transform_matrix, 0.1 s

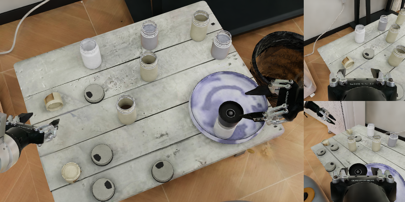R 394 -198 490, 50 63 -60, 75 -66 -7, 62. L 569 246 448, 57 -42 -71, -60 -80 -1, 67. Camera 123 156 1265, 42 -18 -89, -39 -92 0
right matrix: 0.439 0.748 0.498 0.394 0.413 -0.660 0.627 -0.198 0.798 -0.069 -0.599 0.490; gripper: 0.062
left matrix: 0.563 -0.602 0.567 0.569 -0.429 -0.799 -0.422 0.246 0.707 -0.006 -0.708 0.448; gripper: 0.067

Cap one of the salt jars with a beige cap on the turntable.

right matrix: 0.444 0.788 0.427 0.426 0.422 -0.604 0.676 -0.191 0.790 -0.120 -0.601 0.500; gripper: 0.063
left matrix: 0.620 -0.477 0.623 0.580 -0.341 -0.879 -0.334 0.237 0.707 -0.006 -0.707 0.426
